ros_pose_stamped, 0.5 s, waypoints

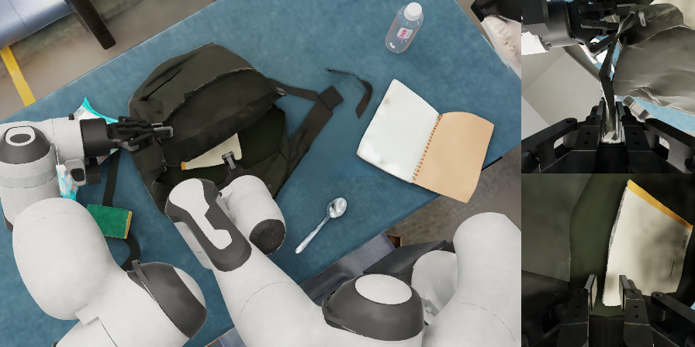R 486 7 38, 60 -10 -79, 79 -12 61, 25. L 591 96 197, -33 -88 -33, 74 -2 -68, 11. Camera 250 79 1181, 16 -10 -98, -55 -84 0
right_pose: {position: {x: 0.4857, y: 0.0075, z: 0.0382}, orientation: {x: 0.718, y: 0.618, z: 0.206, w: 0.246}}
right_gripper: {position: 0.0248}
left_pose: {position: {x: 0.5908, y: 0.0961, z: 0.1971}, orientation: {x: 0.438, y: 0.689, z: -0.565, w: 0.118}}
left_gripper: {position: 0.0111}

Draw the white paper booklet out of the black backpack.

right_pose: {position: {x: 0.5019, y: 0.0055, z: 0.0325}, orientation: {x: 0.718, y: 0.618, z: 0.208, w: 0.242}}
right_gripper: {position: 0.0249}
left_pose: {position: {x: 0.5908, y: 0.0963, z: 0.1969}, orientation: {x: 0.438, y: 0.689, z: -0.565, w: 0.117}}
left_gripper: {position: 0.0000}
